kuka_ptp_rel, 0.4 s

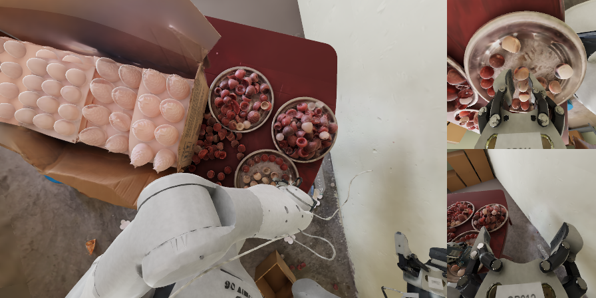R joints -80 -58 121 -130 -35 -8 79, 456 -350 297, 92 25 -29, 25 -97 -2, 126. L joints 157 97 -140 -90 -19 -10 -37, 350 -75 39, 5 -17 -99, -100 -1 -5, 29. Camera 389 200 704, -3 -2 -100, 53 -85 0

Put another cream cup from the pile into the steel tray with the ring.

L: PTP_REL {A1 -0.08, A2 0.02, A3 -0.12, A4 -0.07, A5 -0.10, A6 -0.03, A7 -0.08}
L: GRIP(41.3)
